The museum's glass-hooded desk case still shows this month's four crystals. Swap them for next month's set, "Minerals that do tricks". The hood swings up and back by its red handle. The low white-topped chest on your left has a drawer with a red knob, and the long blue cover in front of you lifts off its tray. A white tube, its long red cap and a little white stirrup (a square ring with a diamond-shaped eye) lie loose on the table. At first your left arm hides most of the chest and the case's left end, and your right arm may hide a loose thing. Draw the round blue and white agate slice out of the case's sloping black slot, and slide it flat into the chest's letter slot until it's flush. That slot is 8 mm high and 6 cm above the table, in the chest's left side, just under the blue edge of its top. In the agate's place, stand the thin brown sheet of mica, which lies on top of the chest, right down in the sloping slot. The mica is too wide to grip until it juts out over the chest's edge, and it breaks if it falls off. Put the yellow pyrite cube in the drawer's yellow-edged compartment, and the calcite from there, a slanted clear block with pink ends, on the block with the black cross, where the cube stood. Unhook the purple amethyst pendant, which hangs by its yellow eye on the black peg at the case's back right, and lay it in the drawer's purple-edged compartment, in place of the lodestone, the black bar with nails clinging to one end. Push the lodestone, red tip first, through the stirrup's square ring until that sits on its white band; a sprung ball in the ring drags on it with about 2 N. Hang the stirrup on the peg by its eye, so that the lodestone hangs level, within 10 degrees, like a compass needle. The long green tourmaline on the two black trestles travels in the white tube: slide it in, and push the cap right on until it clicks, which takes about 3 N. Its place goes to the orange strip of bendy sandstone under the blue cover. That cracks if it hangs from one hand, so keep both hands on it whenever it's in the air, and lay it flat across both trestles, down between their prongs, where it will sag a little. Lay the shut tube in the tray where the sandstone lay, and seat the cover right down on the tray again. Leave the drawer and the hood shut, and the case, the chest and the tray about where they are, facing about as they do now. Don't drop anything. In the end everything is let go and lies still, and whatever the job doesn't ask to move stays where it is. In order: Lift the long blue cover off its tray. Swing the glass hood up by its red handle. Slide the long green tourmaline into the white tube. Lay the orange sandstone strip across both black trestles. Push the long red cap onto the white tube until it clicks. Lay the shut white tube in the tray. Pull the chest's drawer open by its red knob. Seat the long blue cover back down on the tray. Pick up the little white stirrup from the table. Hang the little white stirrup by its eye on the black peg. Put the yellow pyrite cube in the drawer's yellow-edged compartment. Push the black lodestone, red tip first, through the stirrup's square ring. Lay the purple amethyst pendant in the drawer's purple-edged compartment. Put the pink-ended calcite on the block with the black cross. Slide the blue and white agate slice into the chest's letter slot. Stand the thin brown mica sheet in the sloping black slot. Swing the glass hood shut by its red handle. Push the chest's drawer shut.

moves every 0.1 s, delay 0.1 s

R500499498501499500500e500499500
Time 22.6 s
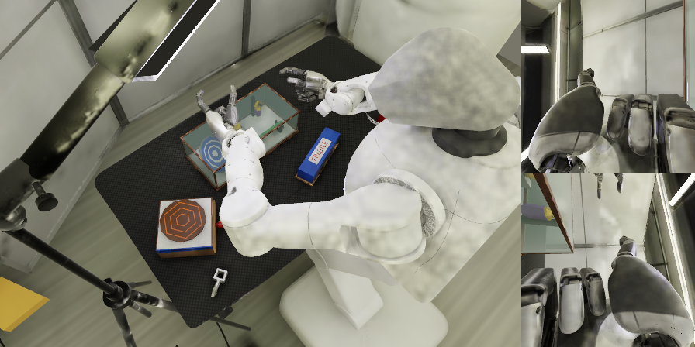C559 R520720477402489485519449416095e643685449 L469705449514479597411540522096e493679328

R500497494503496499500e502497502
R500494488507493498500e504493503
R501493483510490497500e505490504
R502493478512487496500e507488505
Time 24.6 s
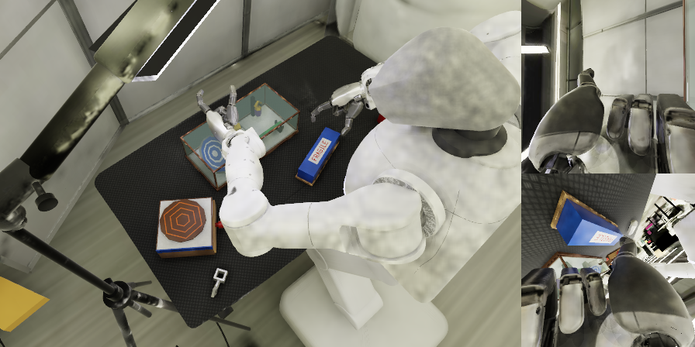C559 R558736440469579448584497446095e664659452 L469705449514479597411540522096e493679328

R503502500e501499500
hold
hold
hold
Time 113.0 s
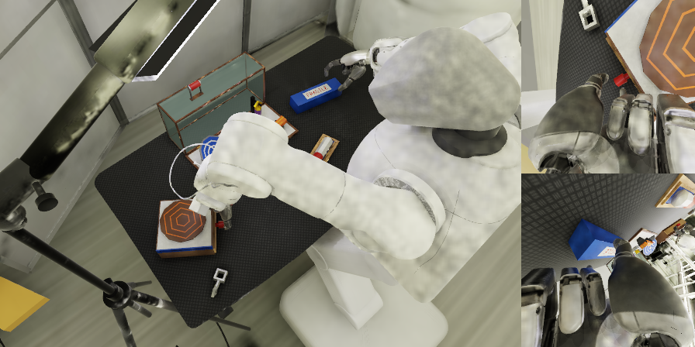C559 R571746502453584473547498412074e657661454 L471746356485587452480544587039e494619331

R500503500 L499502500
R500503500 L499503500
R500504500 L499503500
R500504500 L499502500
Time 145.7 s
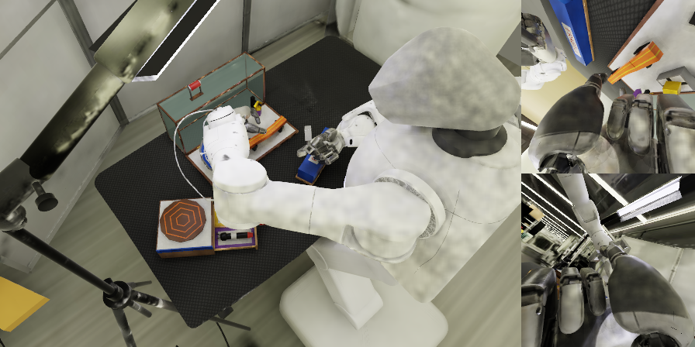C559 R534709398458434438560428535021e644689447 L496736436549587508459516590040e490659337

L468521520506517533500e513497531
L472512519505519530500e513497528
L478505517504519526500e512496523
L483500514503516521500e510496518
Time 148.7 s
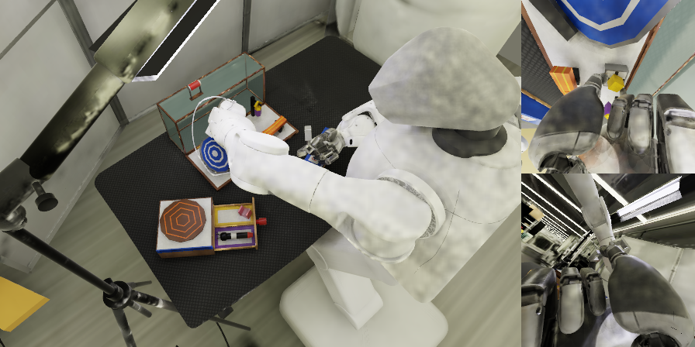C559 R534709398458434438560428535021e644689447 L476749447486598511490488599040e498659355

L501500500500500500460
L501500500500500500460
L500500500500500500480
L499500500500500500480
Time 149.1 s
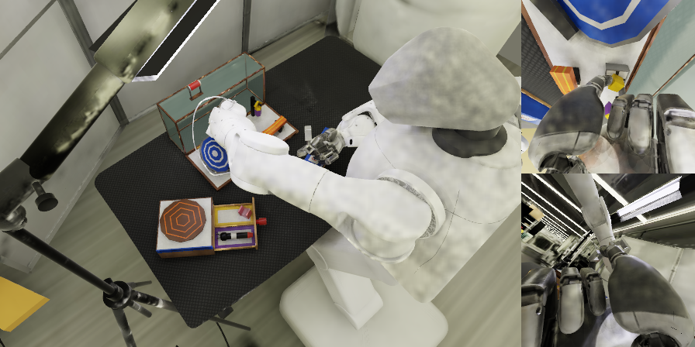C559 R534709398458434438560428535021e644689447 L477749447486598511490488599022e498659355

L500500500500500500480
L501491500
L500482500
L493472487
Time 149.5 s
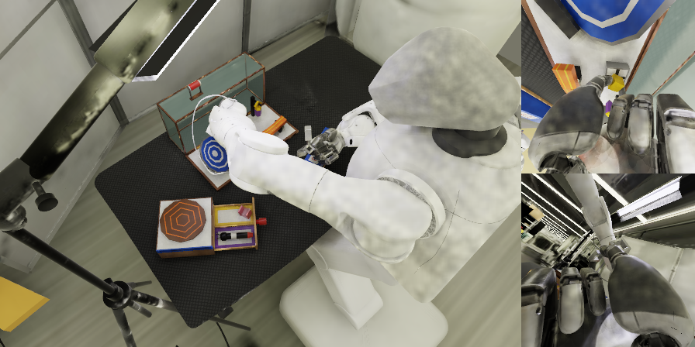C559 R534709398458434438560428535021e644689447 L477745447486598510490488599022e496655352

L489466474
L484464468
L485464467
L486464466
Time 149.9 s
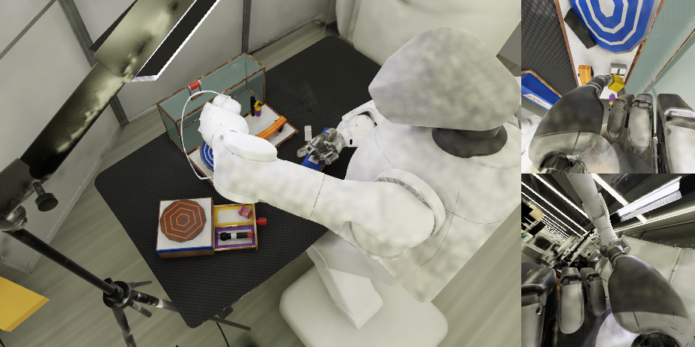C559 R534709398458434438560428535021e644689447 L473730435486599511490488599022e491644340

L485463466
L491479481
L497495496
hold
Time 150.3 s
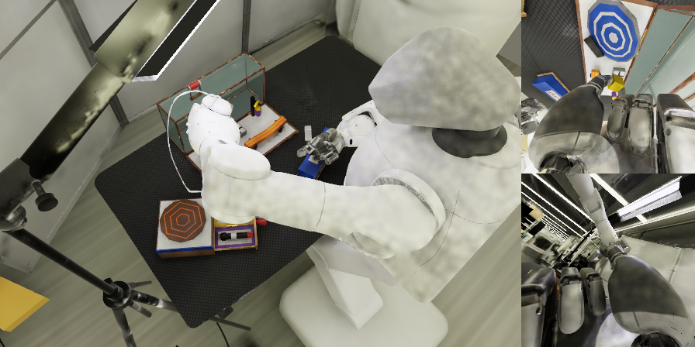C559 R534709398458434438560428535021e644689447 L469721427486598511490488599022e488638329

hold
L496503492501501501490e499501493
L490509474503503502490e496503476
L488515455507505503490e494506457
L494517446509507502490e496508447
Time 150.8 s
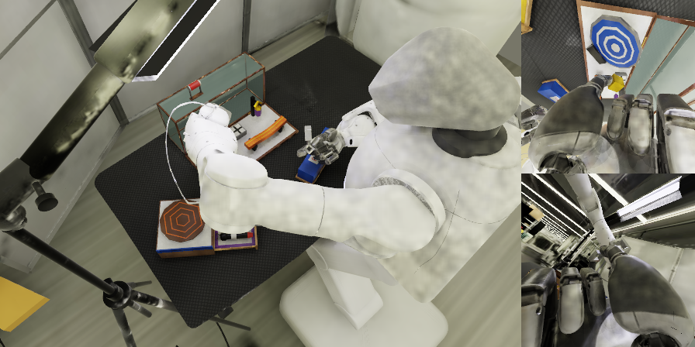C559 R534709398458434438560428535021e644689447 L466725416484597517496482598022e487639320

L502514450509507500490e500508451
L505508468506504500490e502506467
L502502488e501502487
L500500498
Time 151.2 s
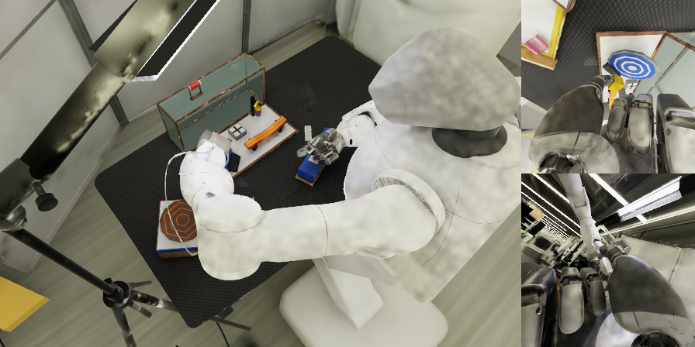C559 R534709398458434438560428535021e644689447 L468729402485595526502474597022e487641305

hold
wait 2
L498513476498501500490e502503488
L502543425492502500490e507509461
L516561392489504499490e514514443
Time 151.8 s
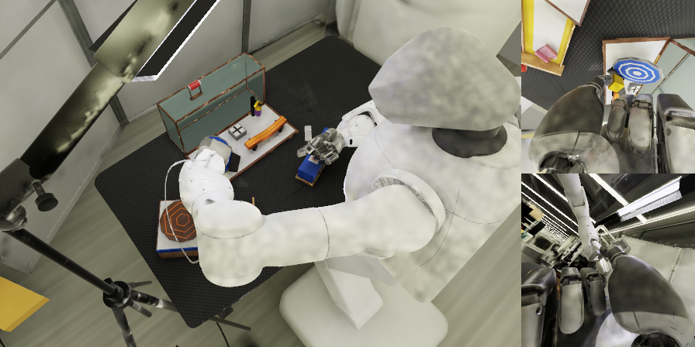C559 R534709398458434438560428535021e644689447 L468735392485596523504477597022e488642301

L523546414492503497490e515512453
L513518463497501498490e508505479
L503502494
hold
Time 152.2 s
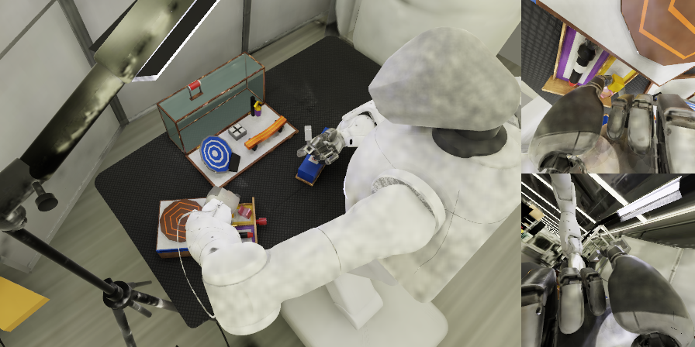C559 R534709398458434438560428535021e644689447 L474749365488598515507486599022e492646286

hold
hold
L499502500
L499503500
L500503500499501500490
